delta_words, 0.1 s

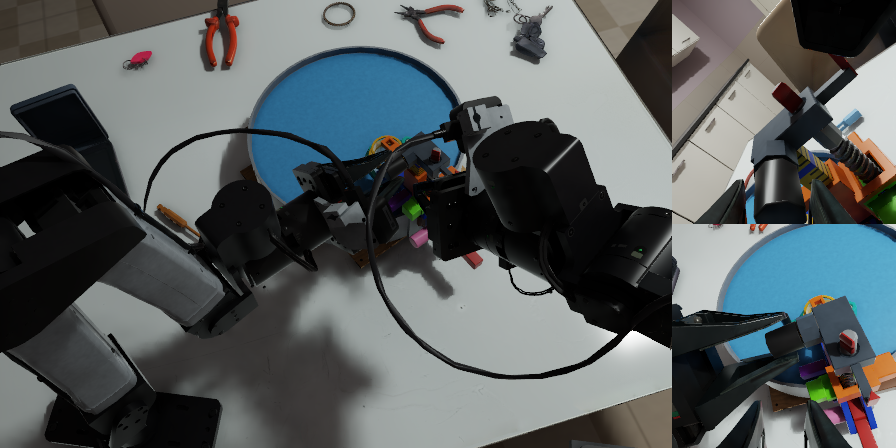R 60 532 318, -47 58 67, 88 26 40, 22. L 16 574 371, 81 1 58, 40 71 -57, 31. Camera 737, -6 88 47, 100 7 0

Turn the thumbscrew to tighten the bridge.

R right 0 tipaway 0 close 1 L close 31
